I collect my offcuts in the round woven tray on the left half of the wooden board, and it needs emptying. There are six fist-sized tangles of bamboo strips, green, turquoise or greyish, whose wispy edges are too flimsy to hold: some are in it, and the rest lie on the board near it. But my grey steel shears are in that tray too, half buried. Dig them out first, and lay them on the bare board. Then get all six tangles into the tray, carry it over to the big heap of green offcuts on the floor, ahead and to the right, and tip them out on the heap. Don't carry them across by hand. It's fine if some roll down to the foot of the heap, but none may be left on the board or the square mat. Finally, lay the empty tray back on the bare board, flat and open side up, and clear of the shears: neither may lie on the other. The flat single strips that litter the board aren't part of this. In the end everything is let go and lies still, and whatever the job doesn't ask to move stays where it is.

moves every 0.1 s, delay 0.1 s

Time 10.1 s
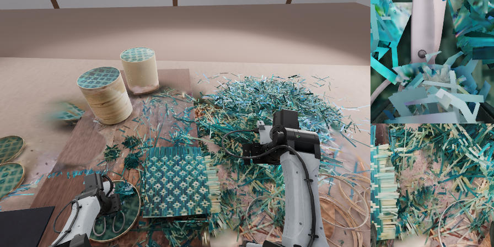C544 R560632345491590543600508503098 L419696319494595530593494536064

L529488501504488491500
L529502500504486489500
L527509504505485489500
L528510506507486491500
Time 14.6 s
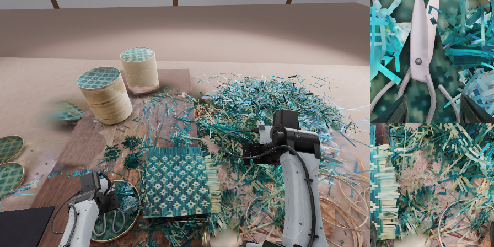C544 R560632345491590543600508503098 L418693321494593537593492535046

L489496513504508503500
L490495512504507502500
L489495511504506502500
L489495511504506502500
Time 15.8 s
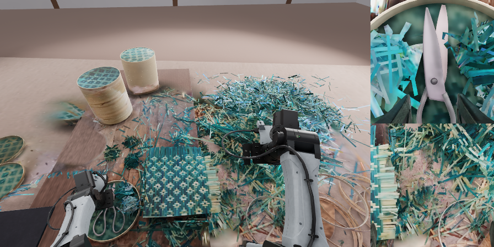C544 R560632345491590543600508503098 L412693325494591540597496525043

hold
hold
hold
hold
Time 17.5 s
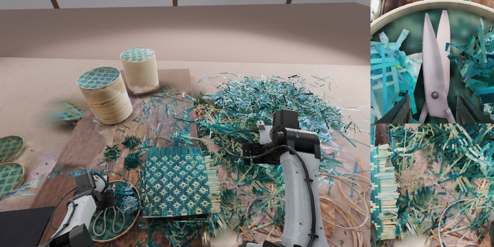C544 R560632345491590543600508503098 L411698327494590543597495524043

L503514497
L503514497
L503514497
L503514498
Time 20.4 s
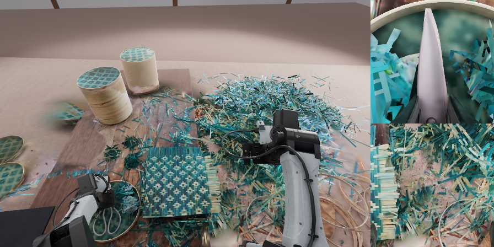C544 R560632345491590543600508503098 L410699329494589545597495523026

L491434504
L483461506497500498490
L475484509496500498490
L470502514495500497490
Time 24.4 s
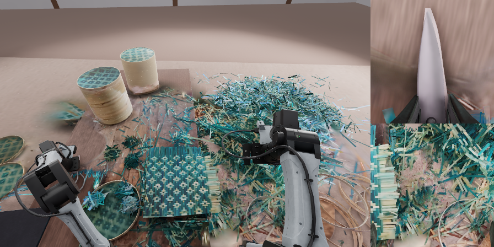C544 R560632345491590543600508503098 L353705372493590543597496524026

L498504501
L498504501
L498504501
L498504501
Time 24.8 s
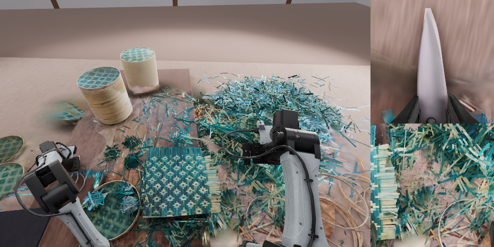C544 R560632345491590543600508503098 L353705372493590544597496524026

L499504501
L500503500
hold
hold
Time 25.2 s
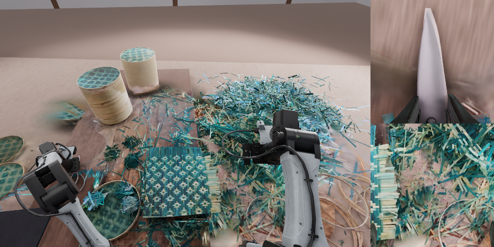C544 R560632345491590543600508503098 L353706372494589545597495523026

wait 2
L500499500500499500516
L500499500500499500516
L500499500500499500515
hold
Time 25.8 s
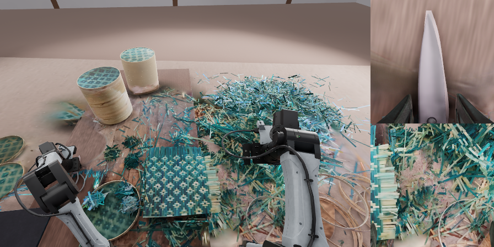C544 R560632345491590543600508503098 L352706372493589545597496523041

hold
L501500498
L503480492
L505460486
L509443476
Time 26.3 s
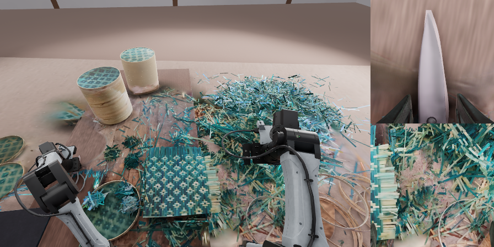C544 R560632345491590543600508503098 L353706372494589545597495523041

L511428471
L523440483499500500540
L535461498496500498540
L540484506494500496537
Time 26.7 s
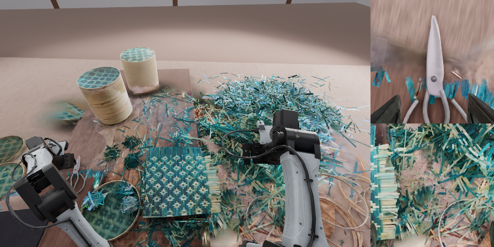C544 R560632345491590543600508503098 L354687366491588546597496525070

L545497515492499496518
L542496519493498498509
L537495520494496499500
L534493521494495500500
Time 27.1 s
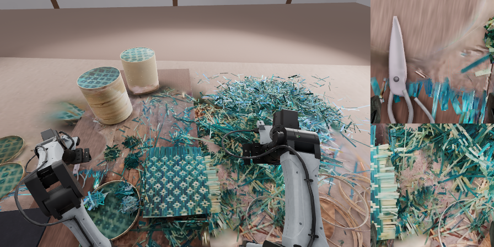C544 R560632345491590543600508503098 L368686371497591541597493524097

L532493523494494501500
L530497522494494500500
L532507521492495499500
L532515519491494498500
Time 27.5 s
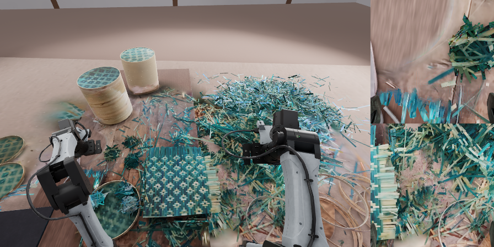C544 R560632345491590543600508503098 L380682380496592540597493525097

L530517516491494499500
L521513510492495500500
L516511508493496500500
L512510507494496501500
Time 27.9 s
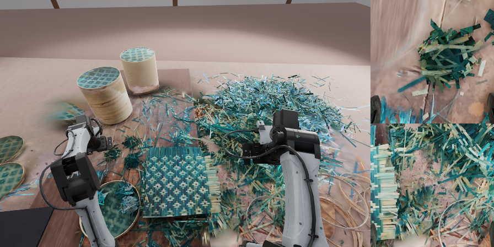C544 R560632345491590543600508503098 L390686386498594534596492528097

L512511506495496501500
L513512505494497501500
L512510505495498501500
L509509505495498501500
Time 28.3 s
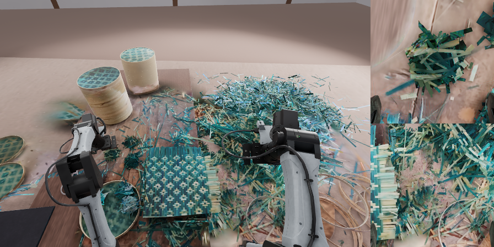C544 R560632345491590543600508503098 L394688389498595532595492530097

L508509503495498501500
L507508503496499502500
L508509502496499502500
L508508502496499502500
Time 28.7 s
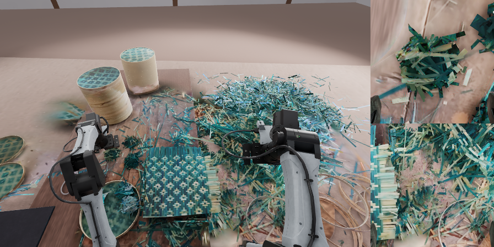C544 R560632345491590543600508503098 L396689390498595531595492531097

L505508501496499502500
L503507500496499502500
L501505499496499502500
L501504499497499502500
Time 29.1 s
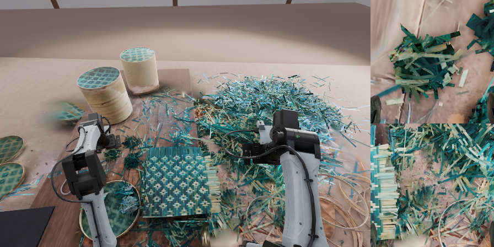C544 R560632345491590543600508503098 L397690391498595530594492532097

L501504499497500502500
L501505498497500502500
L501505499497500502500
L501504499
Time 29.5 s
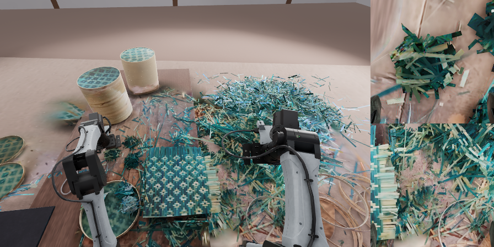C544 R560632345491590543600508503098 L397690391497596529594493532097

hold
hold
hold
hold
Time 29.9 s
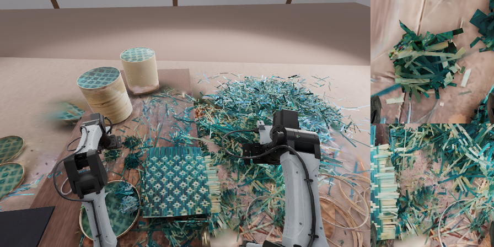C544 R560632345491590543600508503098 L398691391496596527595495532097

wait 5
L494506507
L488514513
L489515511
L494523505
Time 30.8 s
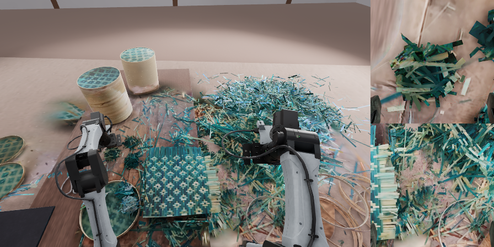C544 R560632345491590543600508503098 L396692394495596529595495532097

L496522501
L495520503
L495516503
L495515503
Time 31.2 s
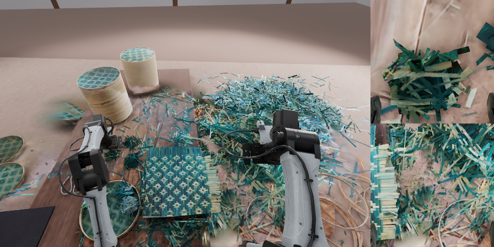C544 R560632345491590543600508503098 L396697395496596527595495532097

L495514503
L495515503
L495517502
L496518501
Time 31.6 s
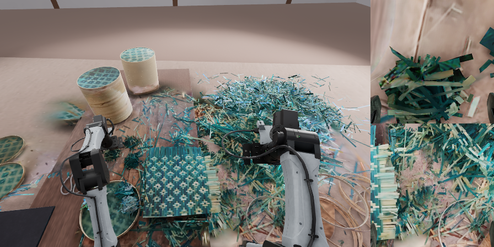C544 R560632345491590543600508503098 L396700396495596528595495532097

L496516502
L496514501
L496511500500500499495
L496509499500500499495
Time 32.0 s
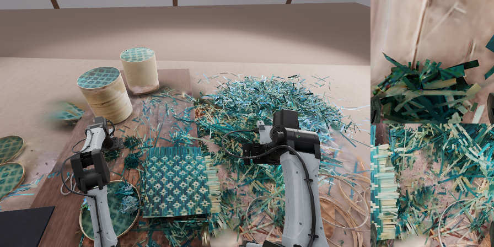C544 R560632345491590543600508503098 L395703397495596528595495532097

L497508499500500499490
L497508499500501499490
L497508499500501499490
L497508498499501499490
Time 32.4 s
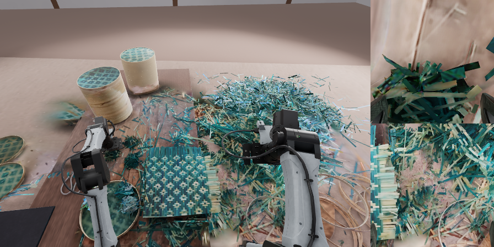C544 R560632345491590543600508503098 L395703397495596528595495532084

L497508498499500499490
L498506498499500500490
L499502499500500500490
L500499500500501500490
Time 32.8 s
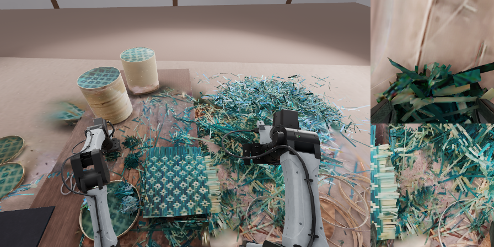C544 R560632345491590543600508503098 L394705397495596527594495533069

L501499500500501500490
L501499500500500500490
L501499499500500500490
L501499499500500500490
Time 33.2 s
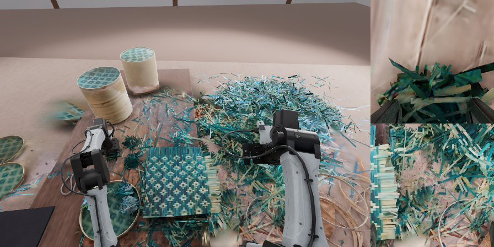C544 R560632345491590543600508503098 L394705397495596527595495532059

L501499499500500500495
L501499499500500500495
L501499499500500500495
L501499499500500500505
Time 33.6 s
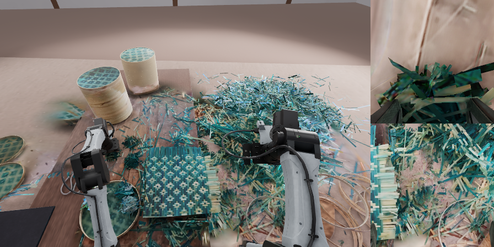C544 R560632345491590543600508503098 L394705397495596527595495532059

hold
hold
hold
hold
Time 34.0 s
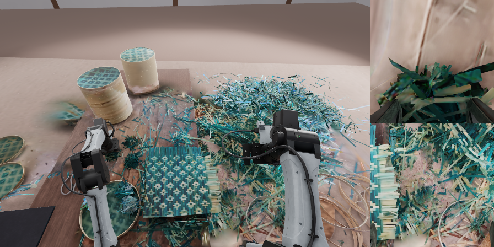C544 R560632345491590543600508503098 L394705397495596528595495532059

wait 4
L502476495
L504454491
L507437482
L508422478503499501500
L510432471505498502500
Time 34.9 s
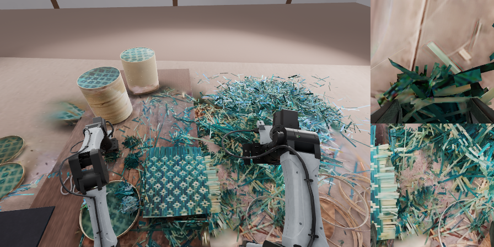C544 R560632345491590543600508503098 L396698392497597523595495532059

L512453463504496501500
L509479470502496500500
L506491475503496500500
L505494478506495501500
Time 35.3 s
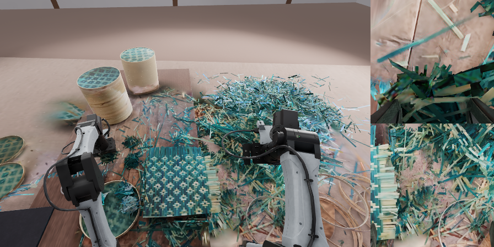C544 R560632345491590543600508503098 L400685379497597523594495533059

L505490475506495502500
L503482476509494503500
L502480479510494503500
L503484474509494502500
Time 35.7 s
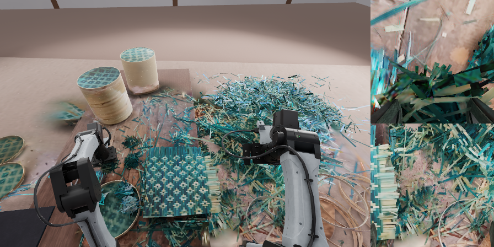C544 R560632345491590543600508503098 L405686366498598521593495536059

L500487486508495502500
L500488486507495502500
L502490482507494502500
L506491471506494502500
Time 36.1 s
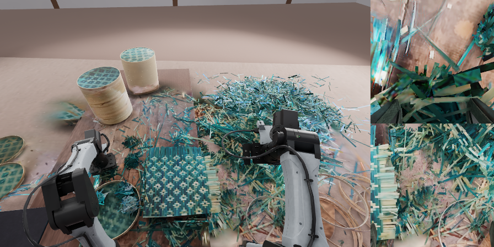C544 R560632345491590543600508503098 L407686356497597522592494539059

L502488481506495502500
L501487484507495502500
L502490481507494502500
L506494469505494501500
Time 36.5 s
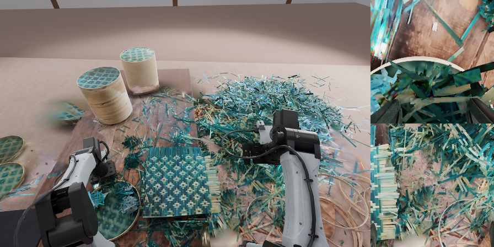C544 R560632345491590543600508503098 L411685345496597524590493542059

L503491480505495501500
L502491482505495501500
L504495478504495501500
L508499467503494500500
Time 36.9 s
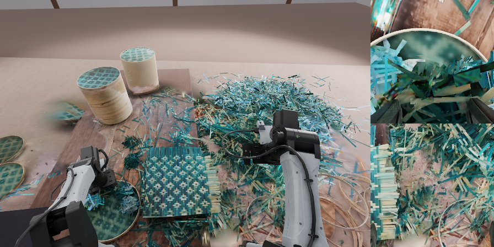C544 R560632345491590543600508503098 L413685335495597525589493545059

L504495479504495501500
L501506487504496501500
L500518492503496501500
L500525491503496500500
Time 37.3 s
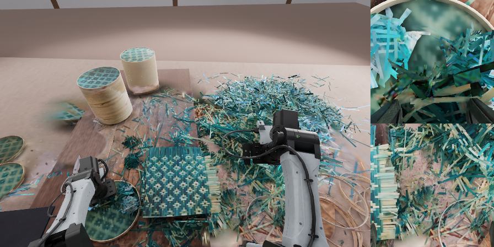C544 R560632345491590543600508503098 L416687325495597525587492548059

L497513500505497501500
L493506510507498503500
L491505515508498503500
L492508513506498503500
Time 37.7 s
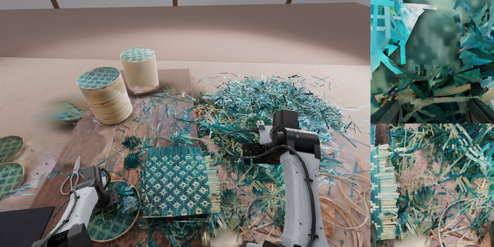C544 R560632345491590543600508503098 L417695321495597523587493549059

L493508512505498502500
L493507512504498502500
L494506512504499502500
L494506511504499501500
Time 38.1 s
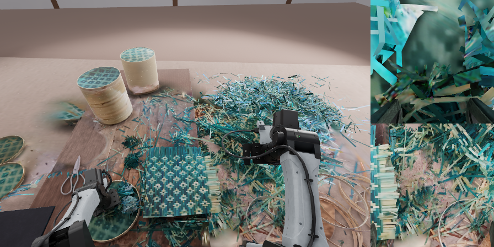C544 R560632345491590543600508503098 L417699321494597525587492550059

L495506510504499501500
L495506510504499501500
L494503509503499501500
L494500510503499501500
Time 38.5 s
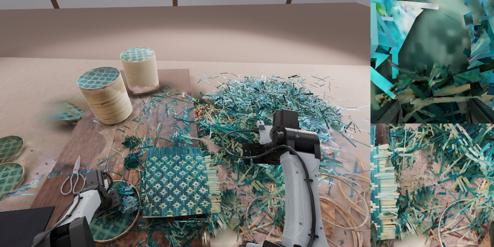C544 R560632345491590543600508503098 L417701321494597525587492550059

L494498510503499501500
L494497509503499502500
L494497509503499502500
L495497508503499501500
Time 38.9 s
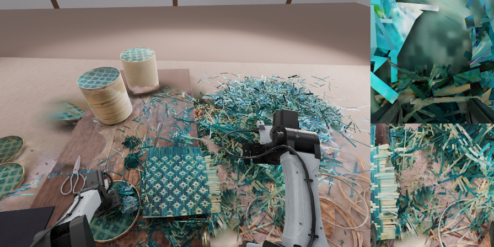C544 R560632345491590543600508503098 L417702322494596526587492550059

L496498507
L496498506
L497497505
L498497504
